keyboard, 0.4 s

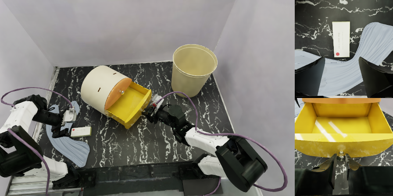R -18 725 367, -83 16 53, 54 1 84, 21. L -407 783 300, 55 83 4, 10 -2 -99, 80. Camera 869, 0 85 52, 100 1 0

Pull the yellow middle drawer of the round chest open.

R> x1 L> d13 f24 w4 q1 x5
